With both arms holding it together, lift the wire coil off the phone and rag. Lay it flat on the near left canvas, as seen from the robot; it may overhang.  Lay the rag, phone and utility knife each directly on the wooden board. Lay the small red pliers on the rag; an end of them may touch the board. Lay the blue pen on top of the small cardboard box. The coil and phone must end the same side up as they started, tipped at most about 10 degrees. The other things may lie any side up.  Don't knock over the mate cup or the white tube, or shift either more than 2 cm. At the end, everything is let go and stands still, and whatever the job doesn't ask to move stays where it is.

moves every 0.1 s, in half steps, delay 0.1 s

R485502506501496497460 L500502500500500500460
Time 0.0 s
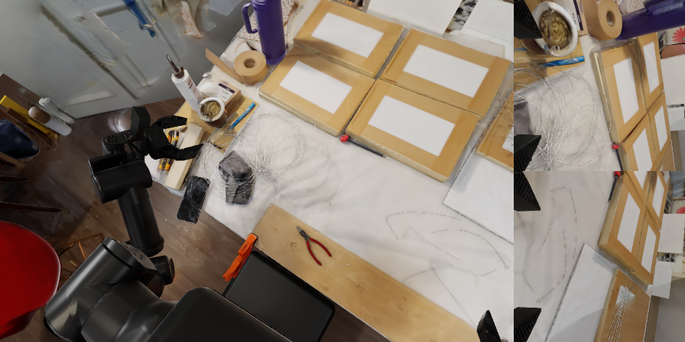C569 R610685225515557581598498483103e532663124 L427688345568558545555500416104e401683241

R470506509501492494460 L500502500500500500460
R433514519502484492460 L498504501500498500460e472492490
R406520529502478489460 L498508501498498501460e462490487
R377526536503470486460 L496512498498498504467
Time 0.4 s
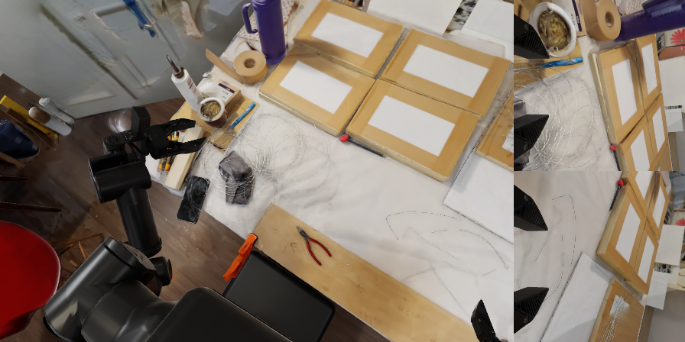C569 R599686229511554583599491492058e527662122 L427689345568558545556500417057e399682240

R366530539503468486468 L497512499499498503477
R362532539503466486481 L500514500498496501489e475492488
R362530539501466484493 L498516501e469490487
R359530539503466483500 L496520498498498504500
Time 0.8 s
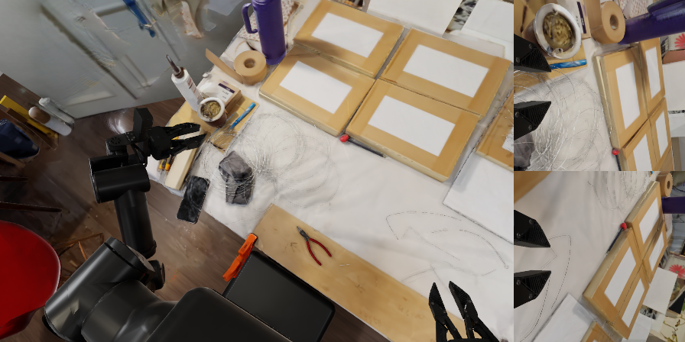C569 R574691237499552585596478515027e519659117 L427691346566558547558500418035e395681238

R358528540504466485500 L497520502498496504500
R358530540503466486500 L498524504497494502500
R359526542503466486500 L498526504498494501500e486496487
R358524540504466485500 L497526502498492501500e483494485
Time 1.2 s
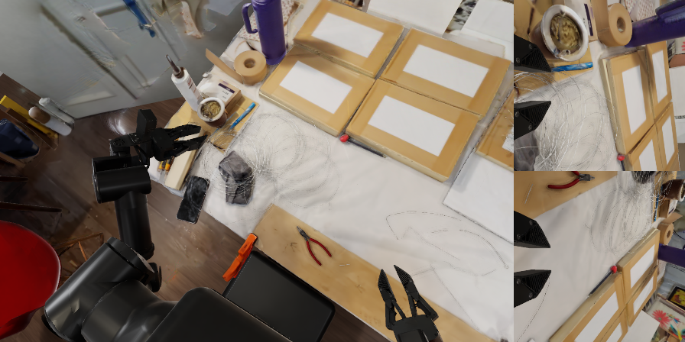C569 R547697246486551585587465535026e517656115 L427695347564559549561500421035e393681237

R358524540504466485500 L494530499496494505500
R358524540503464486500 L498528501498494504500
R360518543504464485500 L498526504497494502500
R361516545506464484500 L497528502497494502500e490496492
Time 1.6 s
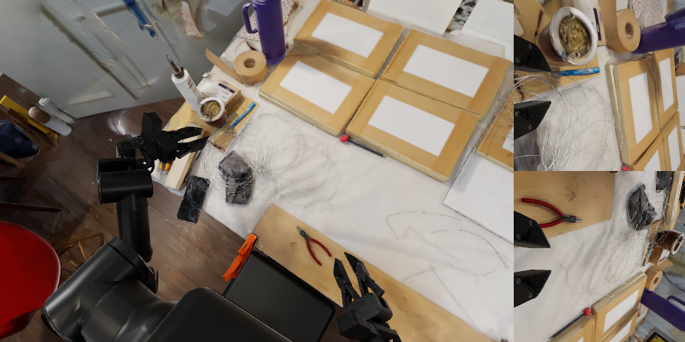C569 R521702253473552581571454553026e522659118 L426700347560562551564500423035e392680234

R360518543506466484500 L498526504497492502500e484494491
R361520542504466485500 L497524499497494502500
R359520542504464485500 L497522499497496502500
R364518545506466484500 L498520501
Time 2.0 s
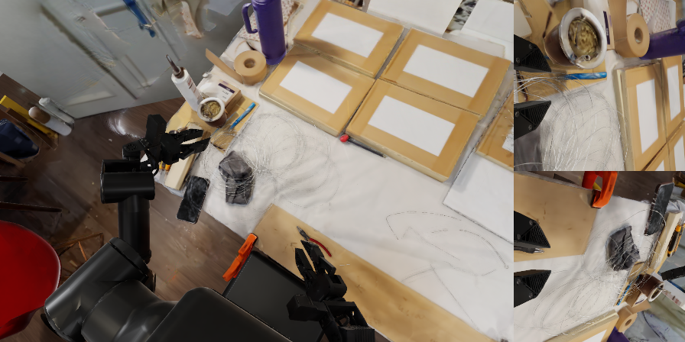C569 R494707261462555574550444566026e524667128 L425704348557563552568500426035e391680233

R364518545504466485500 L497520502498496501500
R361516545504466485500 L497516502499496503500e484494494
R362516547506466484500 L498514501498496501500e478490496
R373516541504468485500 L499512498
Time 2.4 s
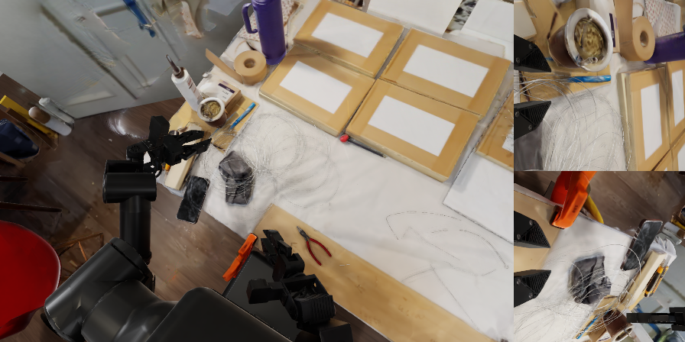C569 R468712270453559566526438574026e520677143 L425707349555564554570500428035e390679233

R385514538505472487500 L500510500499498503500
R419508527503480491500 L500508500
R444506517503486493500e505512550 L499506498
R475502510502494496500e512506528 Le484492499
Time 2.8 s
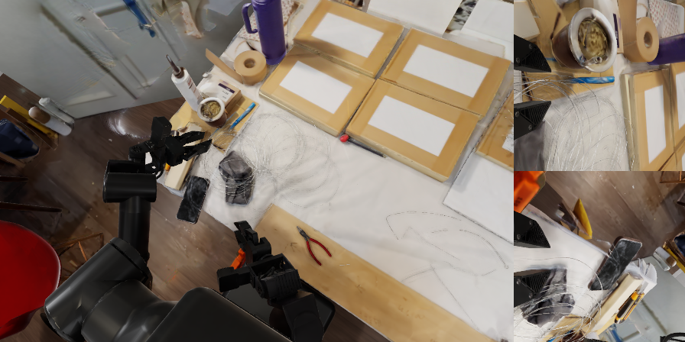C569 R451714275448561560510435575026e516682156 L425709349554565554570501429035e388679232

R489500502 Le486492500
R499504498
hold
hold
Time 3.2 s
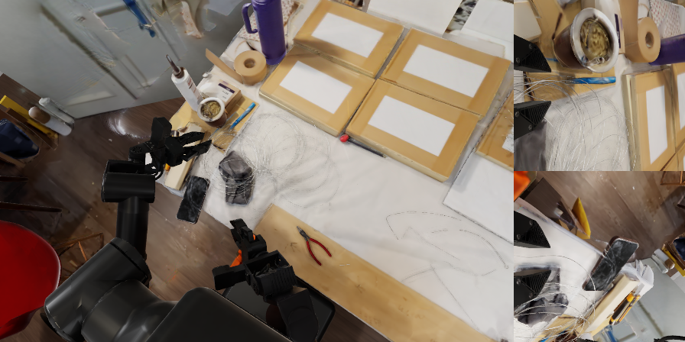C569 R450714276448561560509434575026e517683158 L424709349553565554570501429035e387678232

hold
hold
hold
hold
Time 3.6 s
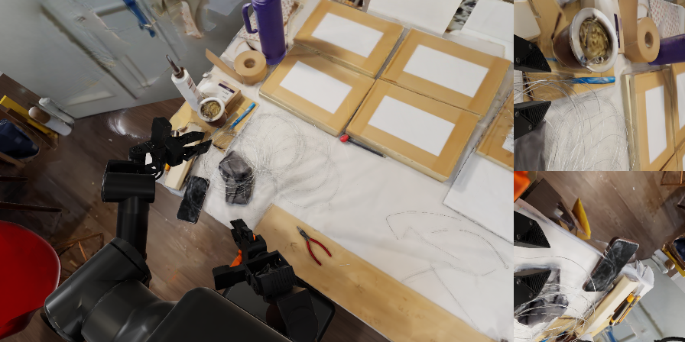C569 R450714276448561559509434575026e517683158 L425709349554565554570501429035e387678232

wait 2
R493504505 L502504503
R487508509 L503510508
R478514518 L509518516
R474518523e503506532 L514522520501498497500
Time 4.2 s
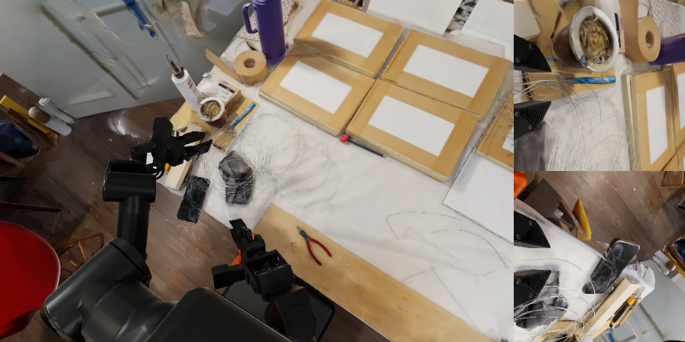C569 R448716277448561559509435575026e517683160 L425711350553565554570501429035e387678233

R480514516e512504531 L516522520e495498513
R486508512 L514522517e490496514
R495504506 L505516511
R498498504 L505510507
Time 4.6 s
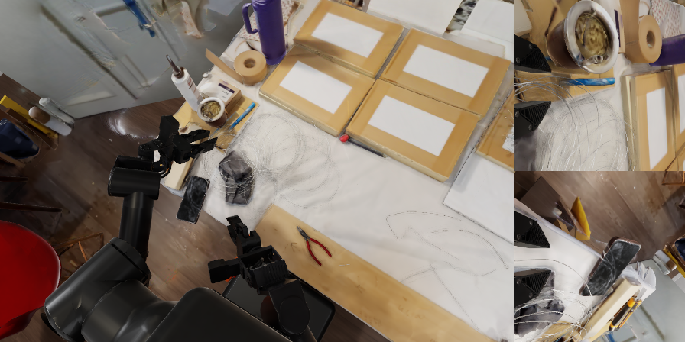C569 R445719279448561559508435575026e517683164 L428715353554564554571500430035e387678235

R497496502 L503504505
R497496502e511500509
R497496502e511500509
hold
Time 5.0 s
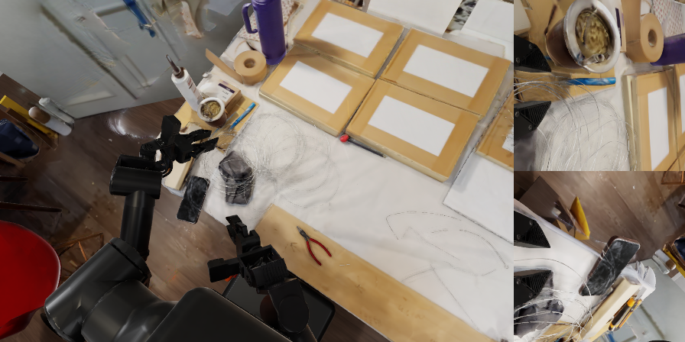C569 R445719280448561559509435575026e518684165 L428715354554564554571500430035e387678236

hold
hold
hold
hold
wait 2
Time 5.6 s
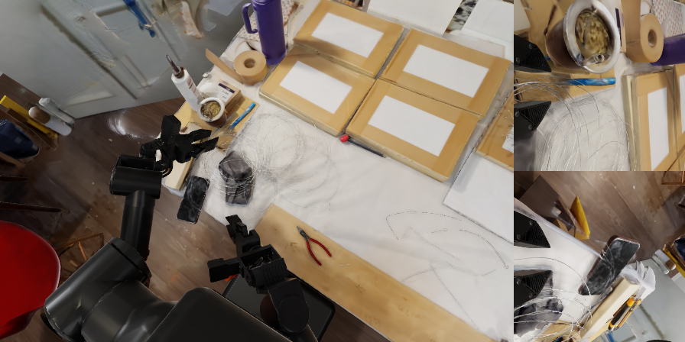C569 R445719280448561559509434575026e518684165 L428715354554564554571500430035e387678236

hold
R500500500500500500474 L500500500500500500466
R500500500500500500474 L500500500500500500465
R500500500500500500482 L500500500500500500475
L500500500500500500488
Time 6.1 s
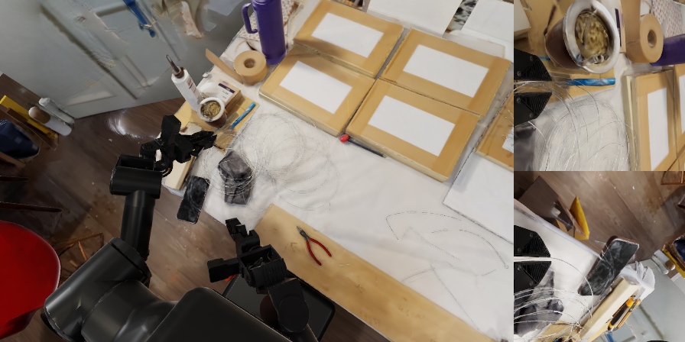C569 R444719279447561559509435575003e519684165 L428715354554564555571500430012e387678236

L500500500500500500489
L500500500500500500489
L500500500500500500489
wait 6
R503494498 L502494496
R505486494 L505488494
R519472485 L520472484
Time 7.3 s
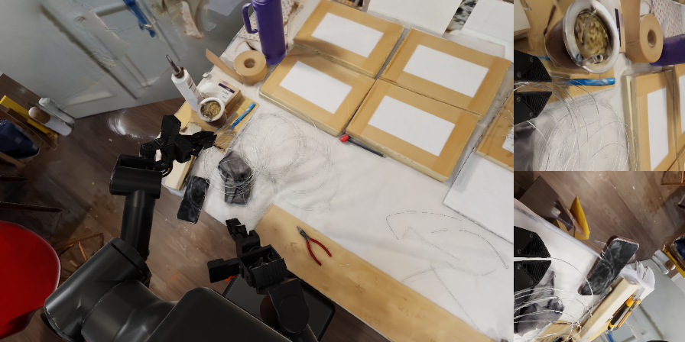C569 R445718279448561559509435575002e519683165 L429714354554564555571500430011e387678236

R532462476 L532460476
R552454491e548492491 L554452490e499500516
R566452508e553492507 L568450507e504502541
R581452546 L582444545
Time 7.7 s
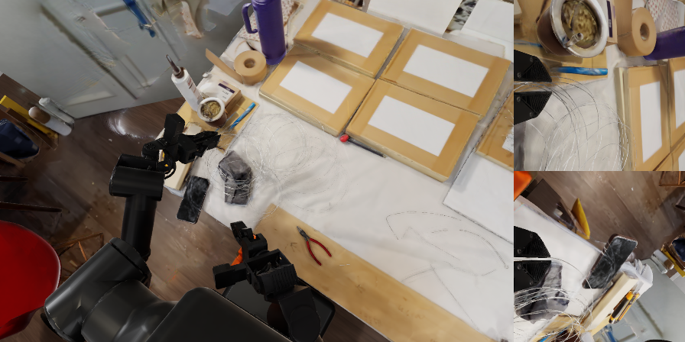C569 R454709277447561559509435576002e526682164 L437707351553565554572500430011e389678240

R587454573 L590444571
R588464595505500497499 L589450594505502497490
R583472606505500497499 L584458605505502497490
R571486616 L571476614
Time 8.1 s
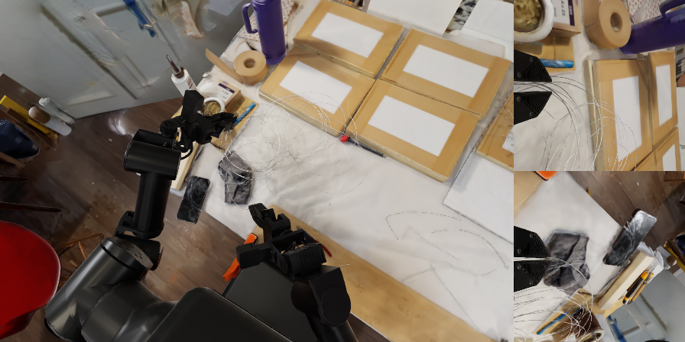C569 R470703292447561559508434575002e534681176 L453700367554564554571500430011e396677259

R564496624 L562484622505500497490
R556504627502502496499e533466608 L556494624
R554506628e535456610 L555498625
R555508625 L552500622
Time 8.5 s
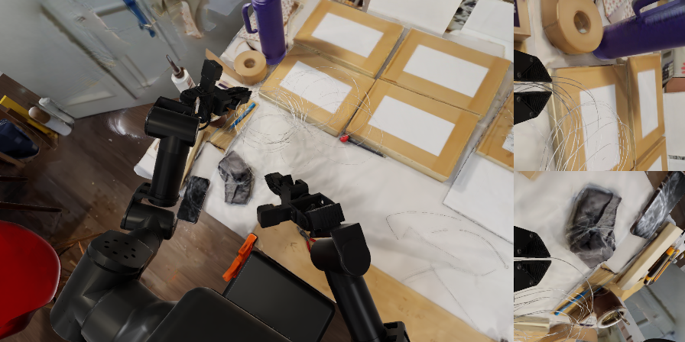C569 R481704316448561560508434575002e538675196 L464700391554563556571500430011e407671278

R552508622 L551500620
R551512608 L551504606
R550514597e512432591 L549504595
R542518571e514440570 L541510569
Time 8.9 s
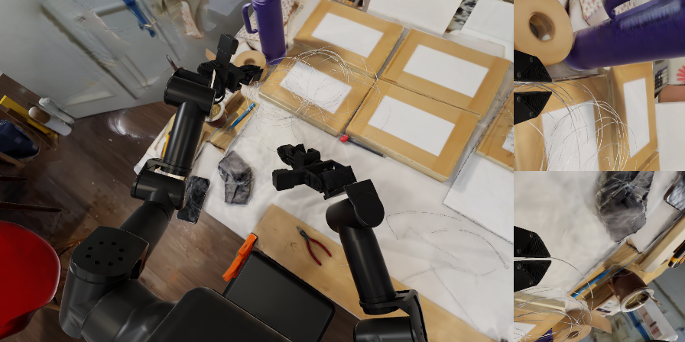C569 R490707337448560560509434574002e540666214 L473703412554563556571501430011e418659293

R535520551 L534512549
R518518526 L520512525
R508514512 L510508510
R501508502 L504502502
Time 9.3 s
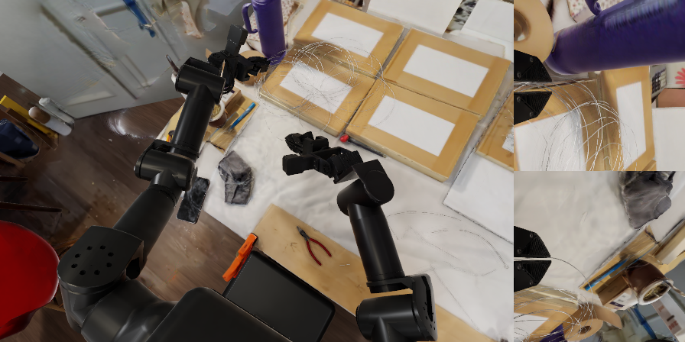C569 R495710344449561560507433574002e541659222 L477705419555562556571500430011e425650300

R500506500e509492503 L503502498
Re511492502
L504500499
L503502498
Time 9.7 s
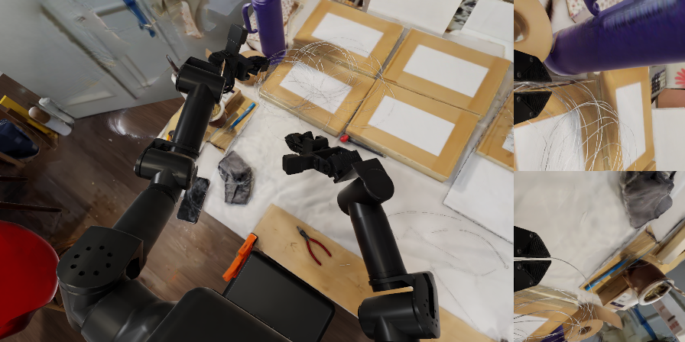C569 R494710344449561560507433574002e542658223 L477706419554562556572501430011e425649300

L503502498
L503502498
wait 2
R501500497502500499535 L502500499502502499540
R501498497502500499535 L501498497502502499540
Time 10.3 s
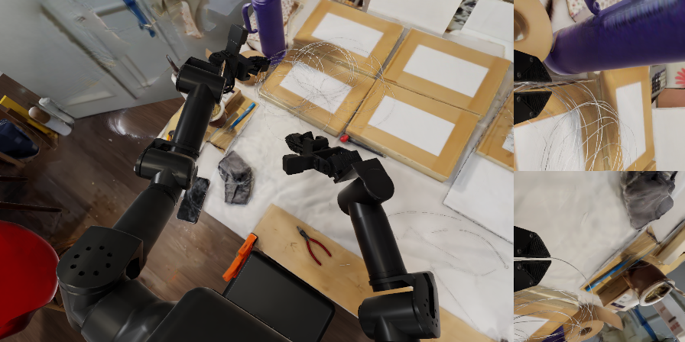C569 R495711344449561560507433574005e542658223 L478706419555562556571500430013e425650300

R504494492500500500528 L490492492500498500540
R510490486498500501511 L485482489500498500540
R528480471e546496471 L474464467501498502540
R541472457e563496457 L466452443501498502540
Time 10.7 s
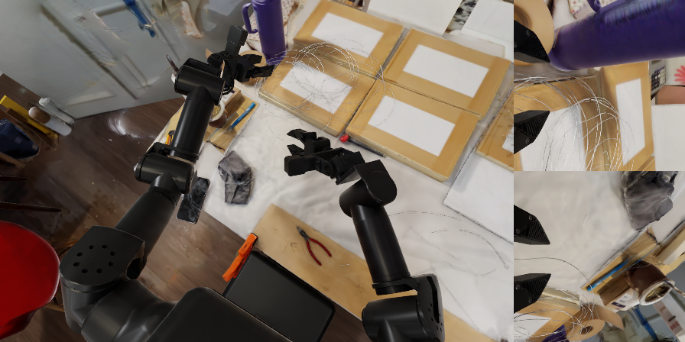C569 R497708342448561560509434574035e546656221 L477703414555563555571499430071e420654297

R550478442508460473500 L466450419513538525532
R544482433516422453500 L466462402522576550519
R546492437516426450500 L453488401525576558509
R537504433514440457500 L453512396521562548500
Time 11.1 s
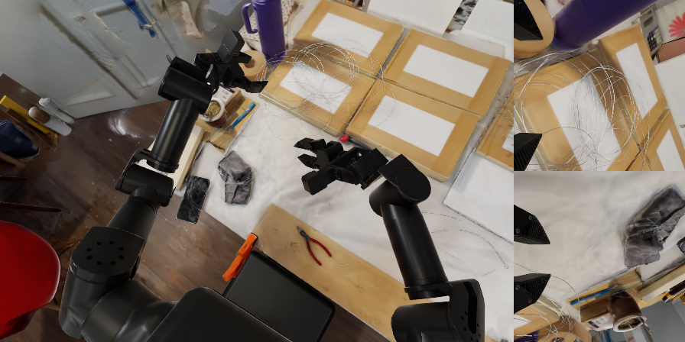C569 R505705329444570544464431563035e556648221 L472694395558571540536522409103e403658292

R509518421513440462500 L458534390518558544500
R502524418513442462500 L459544387517556542500
R495524416511442463500 L460550386515556543500
R490524415511440463500 L462550385515558543500
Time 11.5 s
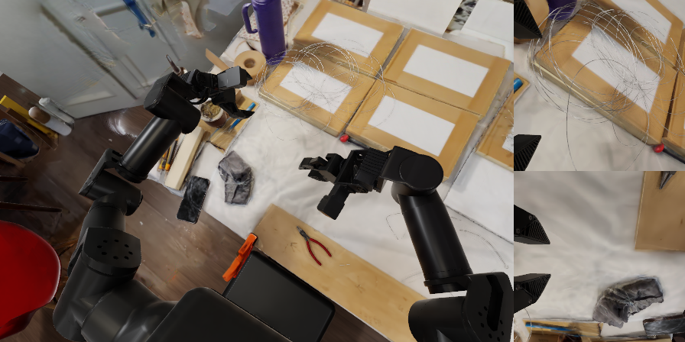C569 R506710312449581528426442533035e560640223 L467700373550582527489537408104e384653287

R490524415511440463500 L462546385517558542500e432468472
R487522414512440465500 L462546385516558540500e440464476
R487524411512440465500 L465546383516558540500
R487524411512440465500 L462544385517558542500
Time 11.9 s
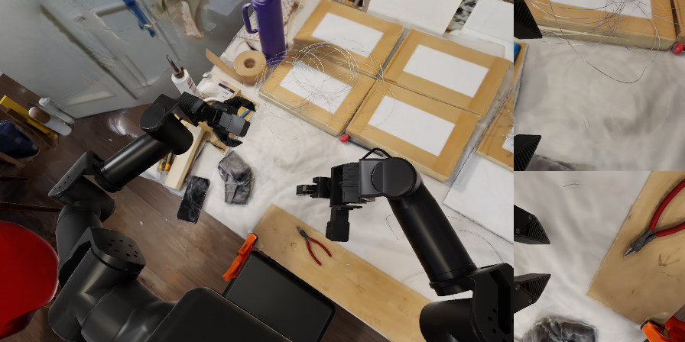C569 R505715295463591517407463494035e562637223 L461709350535592520444537426104e372646283

R487524411512440465500 L465542383514560541500
R487524411512440465500 L467542385514560541500
R486524417510446469500 L469540385516560540500
R487522424508450470500 L473540383514560539500
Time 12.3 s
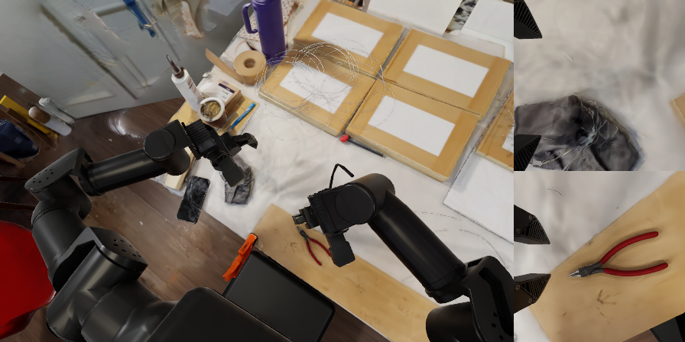C569 R503720278480597513412488454035e563636222 L454717327515597520411522461104e366639282

R491516445507464478500e501484509 L475536393512554535500
R489508464504474488500e501478512 L479532403512548531500
R500502486503488493500 L489522432508536522500
R497500492 L496514452504524512500
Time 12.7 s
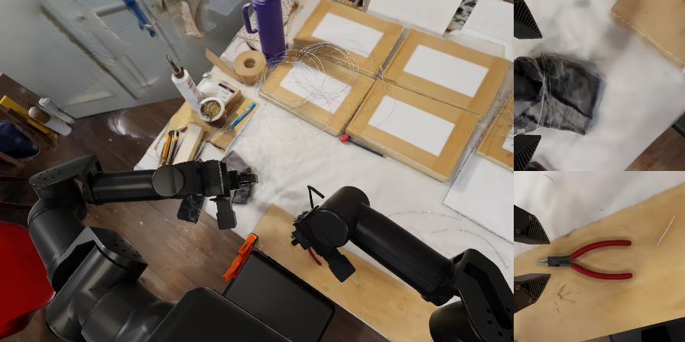C569 R502722271489598513421499439035e563634223 L449724308500597524400502494104e366640281

R496500498 L500504483503510505500
R496502498e501492504 L501500494e500508493
hold
L501498504
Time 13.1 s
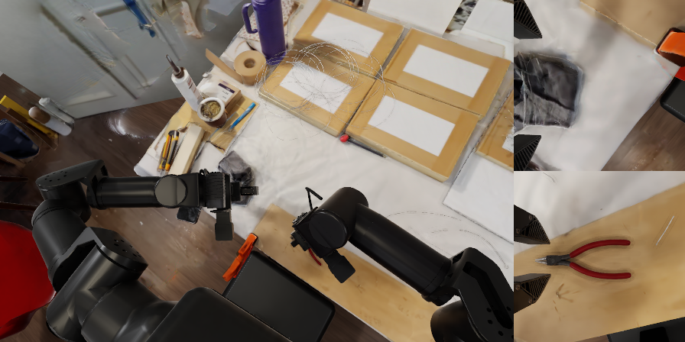C569 R502722271489598514421500439035e564633223 L449725305499597525400500499104e366642280

L499498506
L499498506
L501498504
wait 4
R500506500 L499506503
R498514501 L499514503
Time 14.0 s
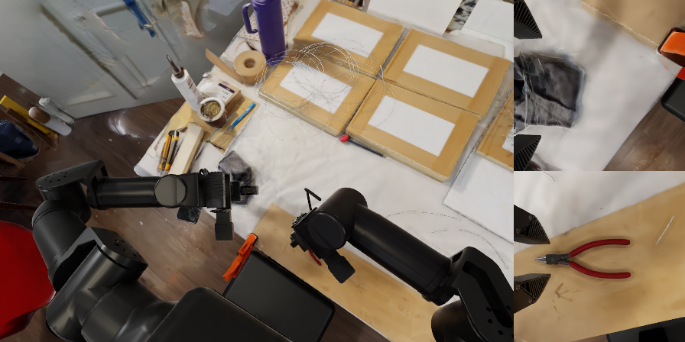C569 R502722271489598514421500438036e563633223 L449725306499597526400500499104e366643280

R497526499 L501526504
R497534499 L501536504
R499528498 L499538506
R499518498e496496505 L499536506
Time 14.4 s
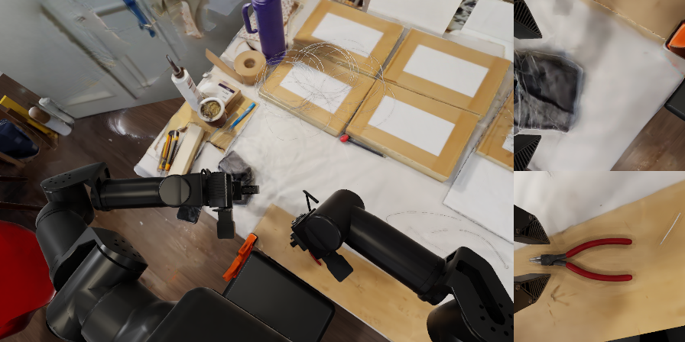C569 R501727271489598514421500438036e563635223 L449730307499597526400500499104e367645279

R500508500e499490506 L499524503
R503502501 L501514502
R503500501 L502506499
L502504499
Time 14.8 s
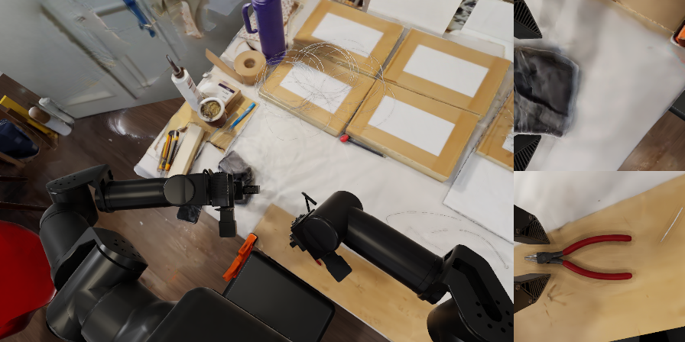C569 R501728271489598514421499438036e562634224 L449734309499597526400500499104e368647279

L502502496
hold
hold
hold
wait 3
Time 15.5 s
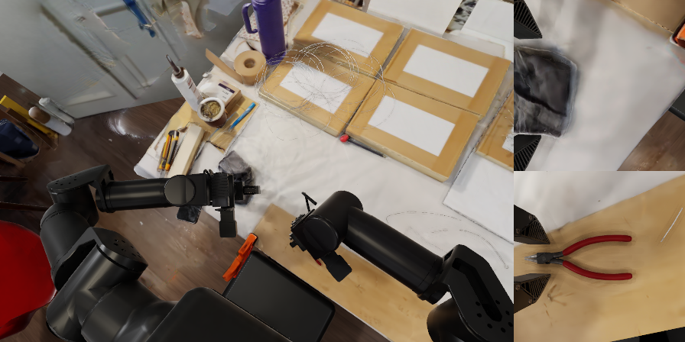C569 R501728271489598514421500438036e562634224 L449734308499597526400500499104e368647279

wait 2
R500500500500498500465 L501488497500500500460
R500500500500498500465 L499478496500500500460
R499500498500500500474 L499476496500500500460
R499500498500500500487 L498482497500500500460
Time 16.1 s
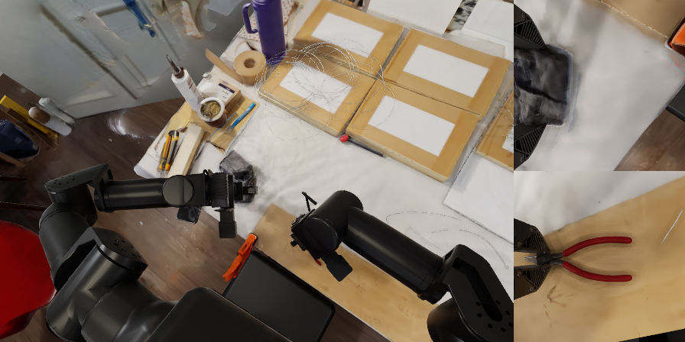C569 R501728271489598514422500438014e562634224 L449731307500597526400500499075e368646279

R497500499500500500487 L497490495500500500460
R497500499500500500487 L496492498500500500460
L499496498498500501460
L499500498498500501468
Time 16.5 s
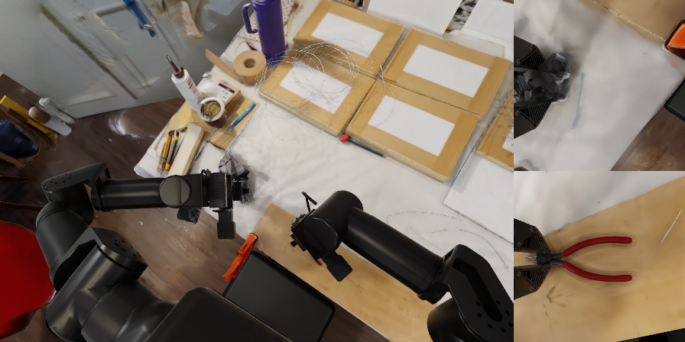C569 R501728271489598514421500438014e562634224 L449729307499597526400500499033e367644279

L500500500500500500468
L498500501500500500469
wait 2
R503490498 L501490497
R508482497 L505480494
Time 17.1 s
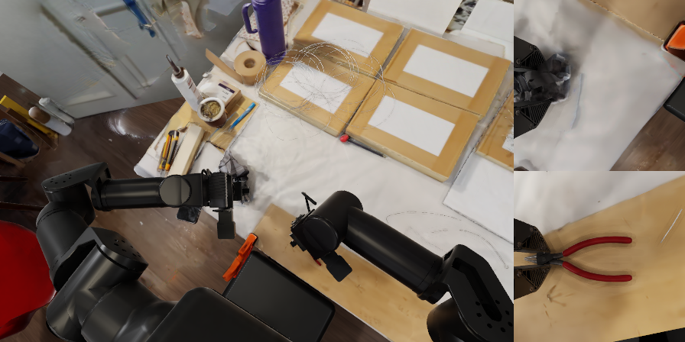C569 R501728270489598513421499438014e563634223 L449728307499597526400500499032e368645279

R534472489 L526472482500506500490
R557464480 L544470469502512499490
R588468461 L571478448501554497490
R605474452 L587488435498592497490
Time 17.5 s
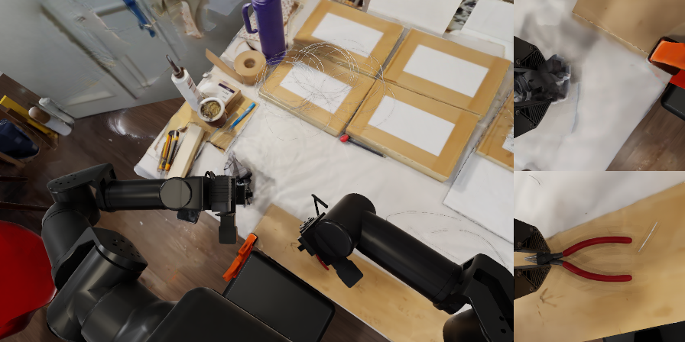C569 R510723265488598513422499438014e570630216 L457724299503597525401499517032e371648281

R622480445 L592490439501588497490
R621480443 L593490445503574498490
R623482442e556452388 L598490437501572497490
R622482440e544448384 L598490437501572497490
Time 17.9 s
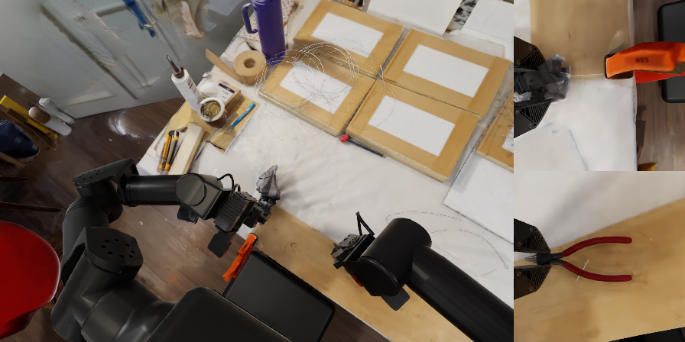C569 R533720254488598513422499438014e582624196 L473724285516597518428499570032e384655286

R625482438 L599490439501572497490
R622484438 L599490436501574497490
R621484436 L599488436501574497490
R620484434 L600488433501572497490
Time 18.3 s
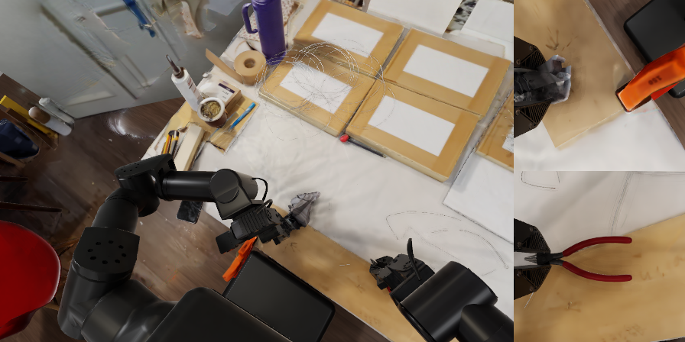C569 R558717242489598513422500437014e587616173 L491723272523597506474500596032e407660290

R610486441 L598490435501572497490
R597488447 L597490433501574497490
R569492462 L598490435502574496490e646462504
R549494473 L598488430501574497490e640430513
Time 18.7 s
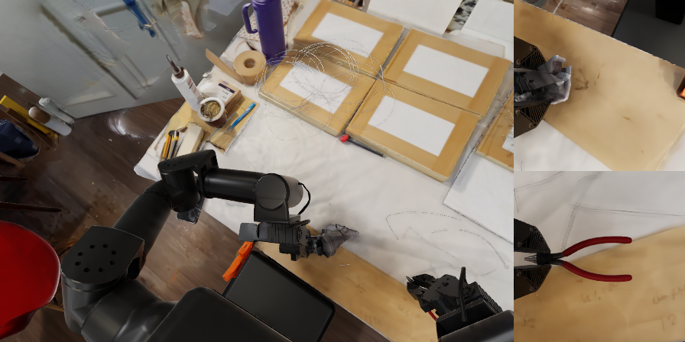C569 R576715232489598513422500438014e586612157 L508723257524597492525502597032e432657293

R524496489 L592488439503586498490
R512498496 L592492439506602498490e636330532
R503498501 L581498444506582498490e621354516
R504498499 L570506457509564499490e607384497
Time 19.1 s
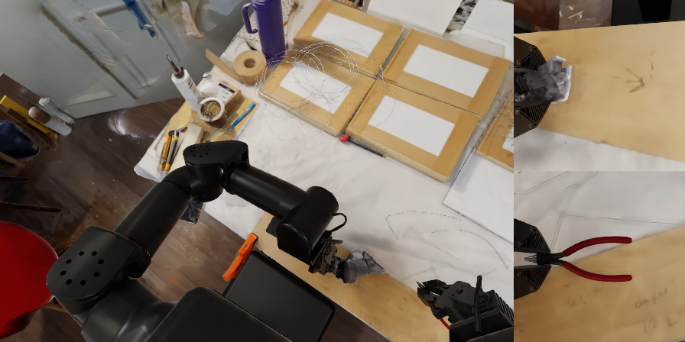C569 R579715231489598513422500438014e585612153 L522723246522596481558503581032e451645295

R504498499 L541512482510540500490e572424492
R504498499 L515512504508514502490
L503506508
L502502503
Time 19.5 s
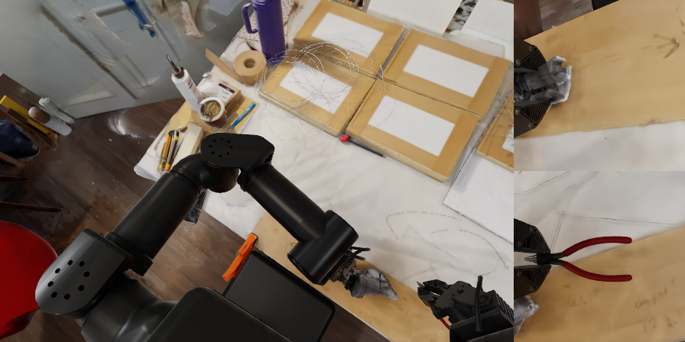C569 R579715231489598514422500438014e585612153 L527725243518597481572501570032e461634295

hold
hold
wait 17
L500498500500500500540
L500496500500500500540
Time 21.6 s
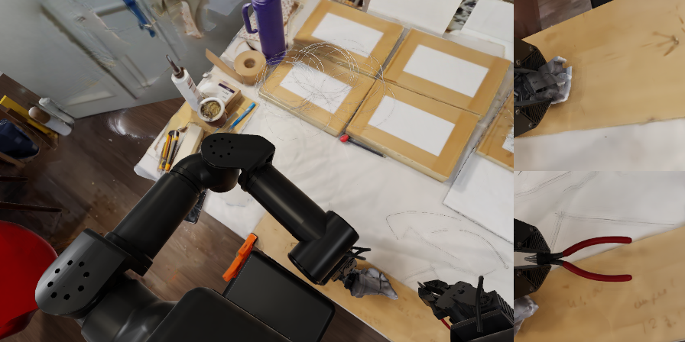C569 R579714231489598514421500438014e585612153 L527725243518597481572500569034e461633295

L500496500500500500540
L500494500500500500540
L493490500500500500537
L487486502498500501527
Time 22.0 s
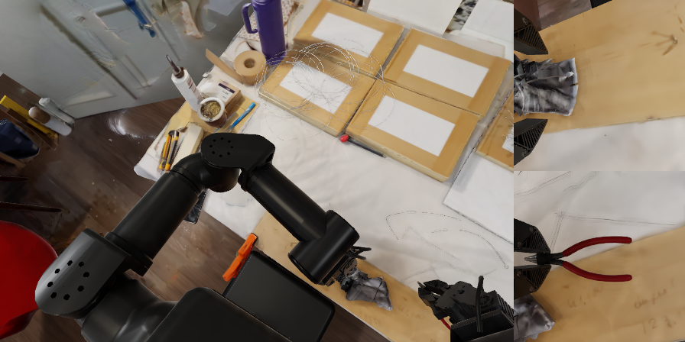C569 R579714231489598514421500438014e585612153 L527724244518597482572500569089e460632296

L464480515498500501514e473470528
L443476530500500500505e454462542
L414486552501462504500
L392496558498422511500
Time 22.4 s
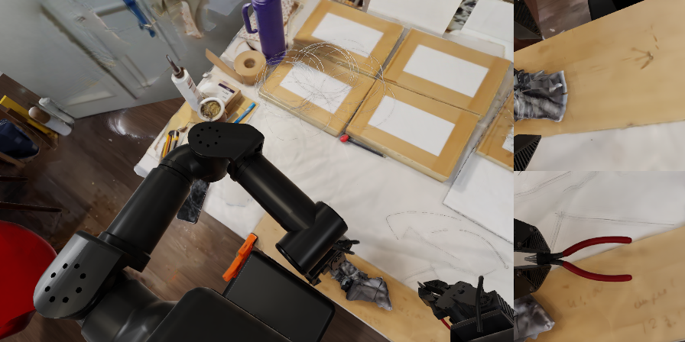C569 R579714231489598514421500438014e585612153 L517720249518597484566500575103e451631301

L371506553492416513500e364540538
L356510563493418515500e339514541
L349514577499426516500e326504530
L360514565497436514500
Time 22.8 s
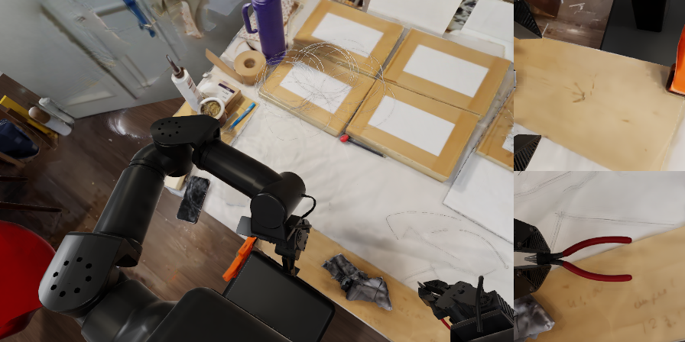C569 R579714231489598514421500438014e585612153 L493721260518598491518506598103e425635306

L367512553495438511500
L368510555497438509500
L365510554498438511500
L368508555498438511500
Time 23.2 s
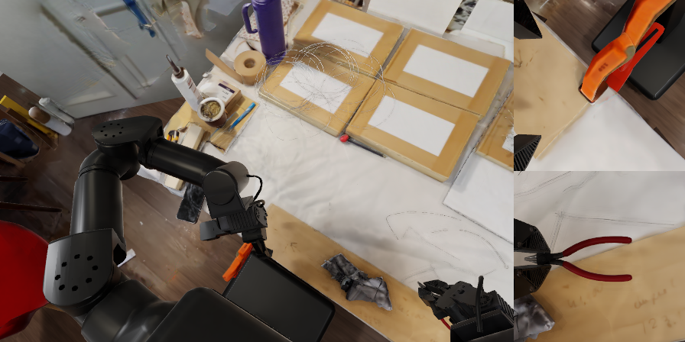C569 R579714231489598514421500438014e585612153 L468723272515599496475508596103e394632303

L368508555495438511500
L368508555495438511500
L368506555498438511500
L367506553498438511500
